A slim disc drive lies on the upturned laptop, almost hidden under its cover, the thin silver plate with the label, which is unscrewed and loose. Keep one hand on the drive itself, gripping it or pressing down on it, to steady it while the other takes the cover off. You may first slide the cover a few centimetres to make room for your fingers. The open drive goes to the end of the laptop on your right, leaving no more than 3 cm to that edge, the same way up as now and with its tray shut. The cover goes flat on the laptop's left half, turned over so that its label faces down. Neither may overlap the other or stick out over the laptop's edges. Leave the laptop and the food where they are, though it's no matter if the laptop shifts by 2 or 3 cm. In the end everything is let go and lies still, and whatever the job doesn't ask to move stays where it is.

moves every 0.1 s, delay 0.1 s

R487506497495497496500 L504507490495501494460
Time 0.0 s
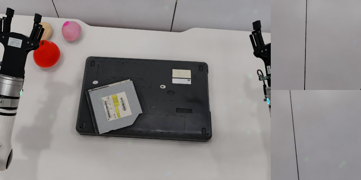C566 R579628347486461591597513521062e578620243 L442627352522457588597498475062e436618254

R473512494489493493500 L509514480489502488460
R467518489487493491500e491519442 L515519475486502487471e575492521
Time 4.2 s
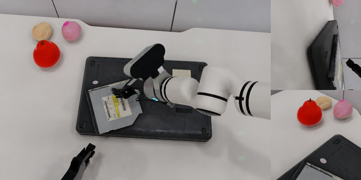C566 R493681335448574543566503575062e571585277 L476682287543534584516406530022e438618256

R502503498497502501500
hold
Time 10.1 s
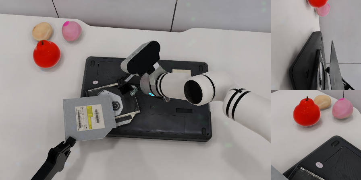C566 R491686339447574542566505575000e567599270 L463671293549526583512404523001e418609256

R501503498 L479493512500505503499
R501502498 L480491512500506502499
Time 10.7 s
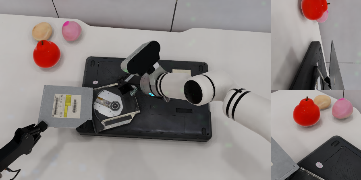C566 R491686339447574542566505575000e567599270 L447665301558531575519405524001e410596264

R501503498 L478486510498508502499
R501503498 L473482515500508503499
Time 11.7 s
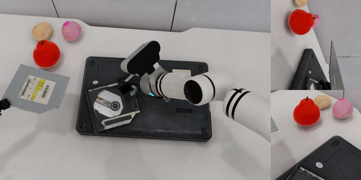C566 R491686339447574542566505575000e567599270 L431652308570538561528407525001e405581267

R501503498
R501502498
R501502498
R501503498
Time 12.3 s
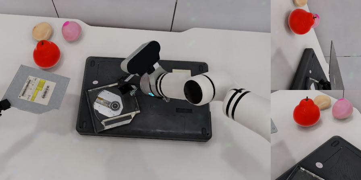C566 R491686339447574542566505575000e567599270 L432653307570538561528407525001e405581267

R501503498
R501503498
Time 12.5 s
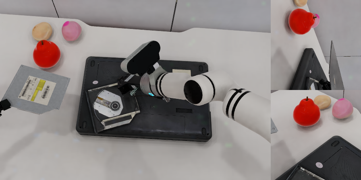C566 R491686339447574542566505575000e567599270 L432653307570538561528407525001e405581267

R499496502 L500500500495498495499
R496489507 L500500500490495491499
R487483500497505502500 L500500500484491486499
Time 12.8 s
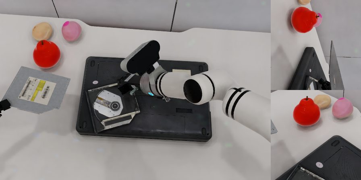C566 R491686339448575540566505575000e567597271 L432653307570538560521408533001e404581267

R479479494495512506500 L500499500479488481499
R473481484497510506500 L500498501479488481499
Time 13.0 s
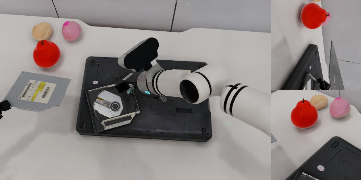C566 R488684337450576541574513566000e566593273 L432653307570538560505413549001e404581267

R470483481497511506500 L499499501479488481499
R475488483498507505500e502514493 L499499501487492488499
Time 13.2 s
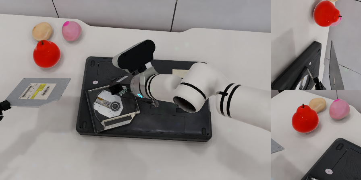C566 R485682334451576543578517560000e566592274 L432653307570538561488423562001e404580267

R472492478498508505500e499526486 L499499501487493489499
R474498474495512506500 L500499501481490483499
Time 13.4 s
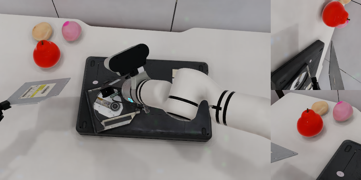C566 R481680331451575545582521554000e565596272 L432653307570538560478430569001e404580267

R478499478496507505500 L500499501488493488499
R478501478496507505500 L499500501488492489499
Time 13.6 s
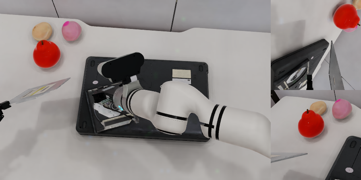C566 R476680326452575545584525548000e564601269 L432653307570537560468441574001e404580267

R477502477495511506500 L500500501481489484499
R476501477496507505500 L500499501487493488499
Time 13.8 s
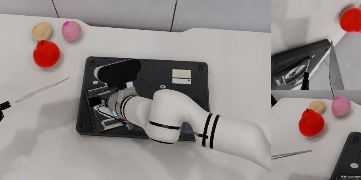C566 R473681322454575547587529539000e561604266 L432653307570538561455457578001e404580267

R479504482495508505500e483507493 L500498502487492487499e503502502
R482508486493513506500e480506492 L500499501480489482499
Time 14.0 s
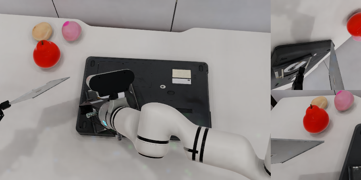C566 R470683319454575548589534532000e558607264 L431653307570538561448468579001e404580267

R485512489497506504500 L502498501478488479499
R491516495 L501498501478488480499
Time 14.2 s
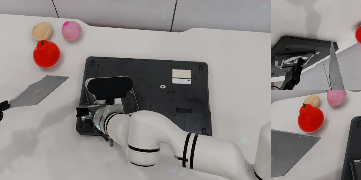C566 R467685316455575548589537526000e555608262 L432653307570538561437492578001e404580267

R504511502 L500499501478488480499
R509502503e509493508 L499499501478487480499
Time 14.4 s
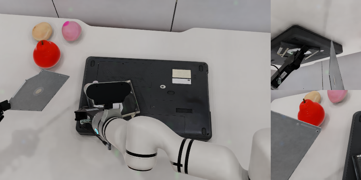C566 R468689316455576548589537526000e555609262 L432653307570538561431515571001e404580267

R512497507500502501500e512491510 L499499501477487480499
R516495513501503500500 L499500500477488480499
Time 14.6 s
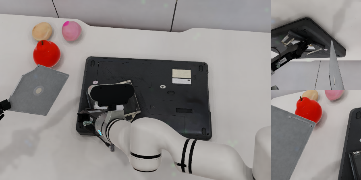C566 R470689317455576548589537525000e557608263 L432653307570538561428538559001e404580267

R521496514501505501500 L500499502478488480499
R527498514500507501500 L500499501478488481499
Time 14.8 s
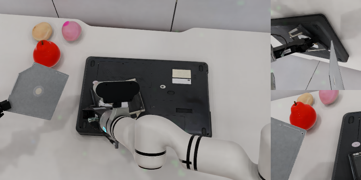C566 R474688319456575550590537522000e559608263 L432653307570538561431557544001e404580267

R533499515500508500500 L499499501481489483499e503502503
R534498515501508500500 L499498501484491485499e503503503
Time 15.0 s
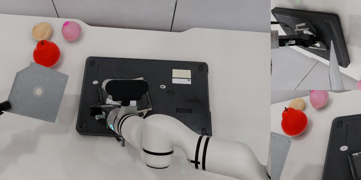C566 R481688321460576552591537517000e563609263 L431653307570538561436572528001e404580267

R534498514501508501500e522497501 L515501504488493489499
R534498513500508501500e521496502 L527504506491496493499
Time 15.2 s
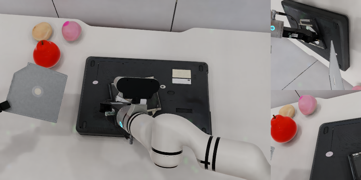C566 R487689323462575554592538511000e567608262 L433653307569538561441579517001e406580269

R522497510501504500500 L521502506495499496499
R518497508501504500500 L519501506495499497499
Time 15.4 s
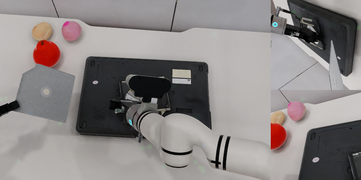C566 R493689325465575556593537508000e570608262 L438654308570539560444582513001e408579271

R517497506500504501500 L520503504494497496499
R519498508500505501500 L522502505495498496499
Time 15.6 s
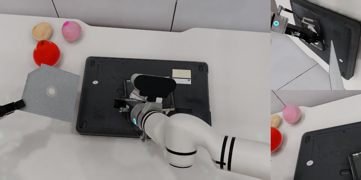C566 R496688325466575556593537506000e572608262 L442655309570540559446584508001e410578273

R512498506500503501500 L512501504497499498499
R507497503500502501500 L510500504498499498499
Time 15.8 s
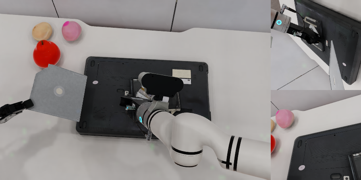C566 R499689326468575557593537503000e574608261 L445655309570540559447585505001e411578274

R506497503 L510501503497498498499
R506498504501502500500 L511501503497499498499
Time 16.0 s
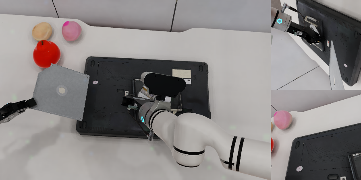C566 R500688326468575557593537502000e575608261 L446656309570541559448585503001e412577275

R505498504 L509500503498499498499
R502497502e503495504 L508500503
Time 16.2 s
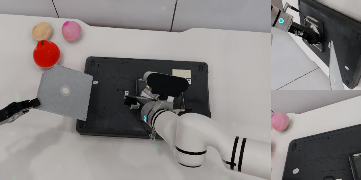C566 R502689327470575558593536501000e575608261 L448656310570541558449586501001e413577276

R501497502e503494505 L507501502498499499499
R503496504501500501500 L507501502498499499499
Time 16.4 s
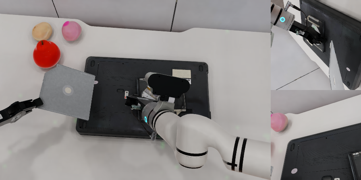C566 R503689327470575558593537501000e576608261 L449656310570541558450586499001e414577276

R503497503 L507500503498499498499
R502498502500501501500 L505500502
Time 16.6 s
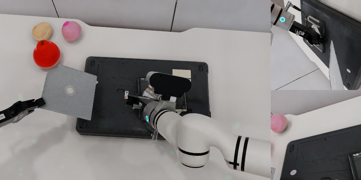C566 R503688327470575559593537501000e576608262 L451656310570541558451587497001e414577277

R500498502 L502499502
R499497502 Le505502502
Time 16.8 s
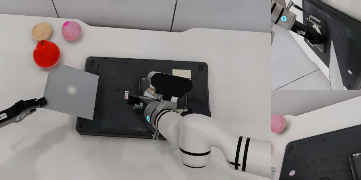C566 R504689327470575559593537500000e577608261 L451656310570541558451587497001e415577277

R498497502 Le504502502
R497497502 L503499501
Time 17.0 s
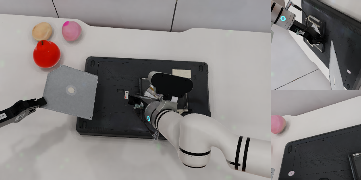C566 R504689327470575559593537500000e577608261 L451657310570542558451587497001e415577277

R497497502 L502499501
R498498502
